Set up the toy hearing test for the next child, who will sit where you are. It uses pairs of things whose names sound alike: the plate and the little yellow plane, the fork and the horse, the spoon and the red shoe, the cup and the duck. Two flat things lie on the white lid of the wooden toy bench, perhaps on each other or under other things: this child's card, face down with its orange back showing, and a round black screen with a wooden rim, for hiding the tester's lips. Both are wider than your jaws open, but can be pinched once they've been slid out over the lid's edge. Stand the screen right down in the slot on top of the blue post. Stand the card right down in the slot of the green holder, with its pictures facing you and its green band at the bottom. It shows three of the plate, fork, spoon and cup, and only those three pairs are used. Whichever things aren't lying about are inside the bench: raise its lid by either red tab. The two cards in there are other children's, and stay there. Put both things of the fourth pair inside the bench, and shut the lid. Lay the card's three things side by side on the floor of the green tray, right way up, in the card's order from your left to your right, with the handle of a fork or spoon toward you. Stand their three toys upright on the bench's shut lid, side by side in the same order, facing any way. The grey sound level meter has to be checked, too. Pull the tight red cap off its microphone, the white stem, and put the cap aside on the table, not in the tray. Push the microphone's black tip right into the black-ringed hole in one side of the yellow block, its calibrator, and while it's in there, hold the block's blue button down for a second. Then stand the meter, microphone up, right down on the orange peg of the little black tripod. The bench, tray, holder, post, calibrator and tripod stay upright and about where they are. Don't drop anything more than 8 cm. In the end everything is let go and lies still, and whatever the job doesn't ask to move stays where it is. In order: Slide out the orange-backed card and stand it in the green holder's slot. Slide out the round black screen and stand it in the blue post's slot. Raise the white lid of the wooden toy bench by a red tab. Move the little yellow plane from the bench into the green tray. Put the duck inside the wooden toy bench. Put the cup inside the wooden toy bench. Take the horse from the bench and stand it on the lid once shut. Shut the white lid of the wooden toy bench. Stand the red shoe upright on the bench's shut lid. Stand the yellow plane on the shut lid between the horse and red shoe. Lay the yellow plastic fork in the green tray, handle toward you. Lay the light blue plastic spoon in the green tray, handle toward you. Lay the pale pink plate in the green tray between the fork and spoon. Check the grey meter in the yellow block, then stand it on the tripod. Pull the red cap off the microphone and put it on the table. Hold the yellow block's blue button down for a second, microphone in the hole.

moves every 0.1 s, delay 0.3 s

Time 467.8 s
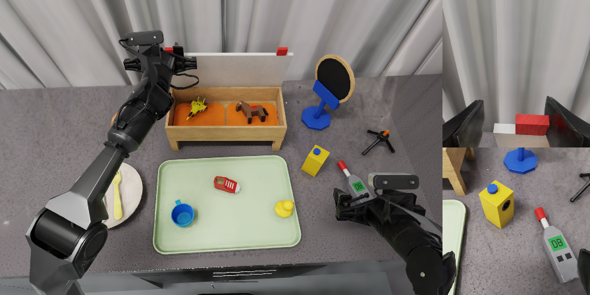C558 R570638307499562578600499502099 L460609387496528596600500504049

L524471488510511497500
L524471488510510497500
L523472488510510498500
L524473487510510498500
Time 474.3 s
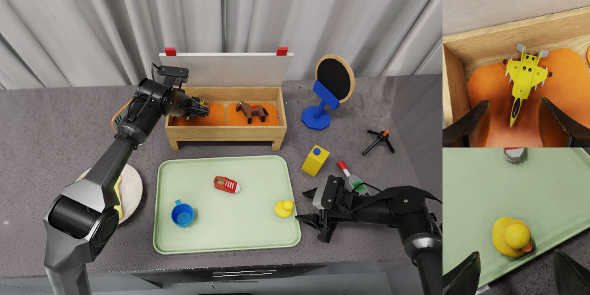C558 R544663307436571529541500591059 L471648373514582556597500475039

R495506502500498499500 L503507502
R489514505499497497510 L504512504
R486522509499497496510 L506515507
R485525510499497495509 L506515510
R486524510499498495505 L505513512
R489519509500498495500 L505511512503501499500
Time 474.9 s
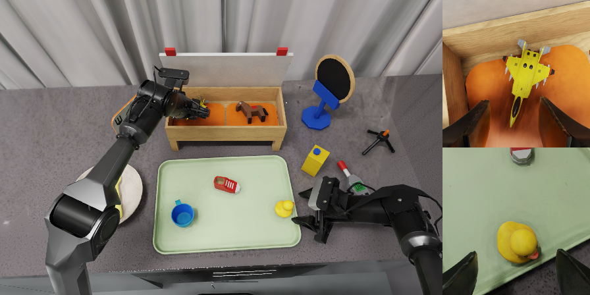C558 R540666307435572525537500593067 L471652373514583554597500476039

R492516508500499496500 L504509512503501499500
R495512507500499496500 L503505510503501499500
R498509506500500497500 L502502508
R500505505 L502499506
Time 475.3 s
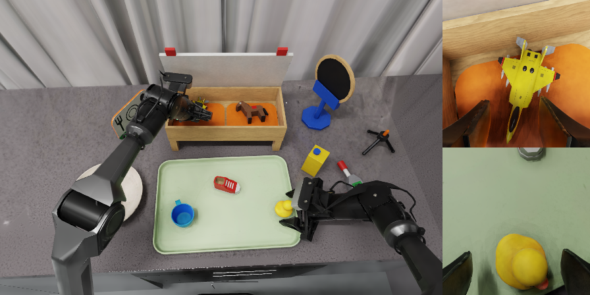C558 R535673309437575522533500594072 L472657376514583554597500475039

R502502504 L502496505503501499500
R503501504502500498495 L502493505503501499495
R503501504502500498495 L502493504503501499495
R503501504502500498491 L502493504503501499491
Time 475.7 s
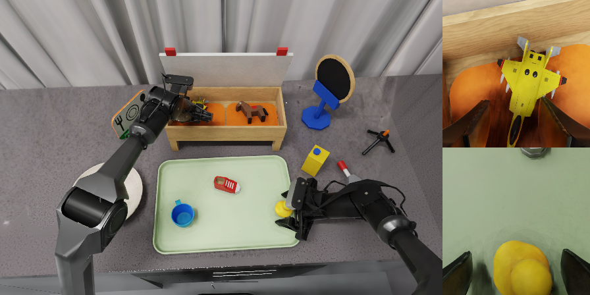C558 R533675309438575521533501595072 L472660377513583554597500476039

R503501503501500498491 L502493503503501499491
R502501502501500498491 L501493503503501499491
R501500502501500499491 L501494502502500499491
R501500501501500499491 L500495501501500500491
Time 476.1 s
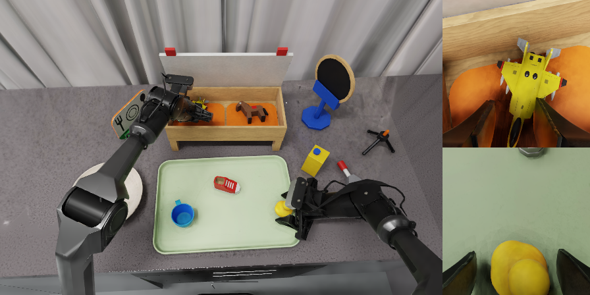C558 R534675309438576521533501594063 L472660378514583554597500476029

R501500501501499499491 L499495501501499500491
R501500500500500500491 L499496502501499500491
R500500500500500500491 L499496502501499500495
R500500500500500500491 L499497502501499500495
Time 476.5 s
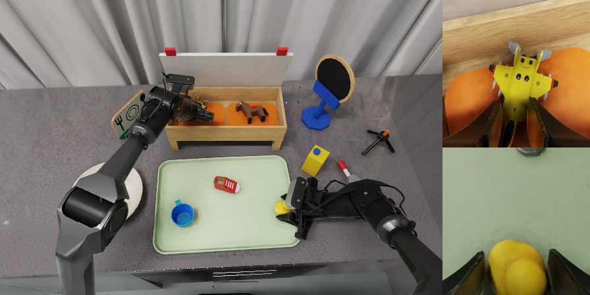C558 R534675310439576522533500594047 L473659378515582555597499474020

R500500500500500500491 L499497501501500500495
R500500500500500500491 L499498502501500500505
R500500500500500500495 L499498501
R500499500500500500495 L500498501
